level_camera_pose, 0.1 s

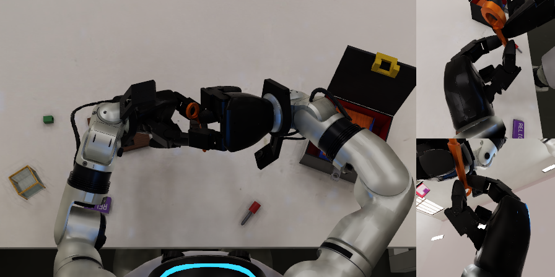R -26 716 293, -75 49 43, -63 -37 -68, 9, tips 6 78 128, 5 95 125, -40 44 61. L -23 752 272, 77 -3 -63, -60 -33 -72, 9, tips -1 -80 127, -1 -93 130, -41 -42 56. Camera 874, -1 94 34, 100 1 0
R494679323425549543437463432009t500500500i500500500m500500500 L494688318577497437440467428009t500500500i500500500m500500500

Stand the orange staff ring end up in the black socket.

R494679323425549543437464432023t500498501 L495688318577496436439467428000
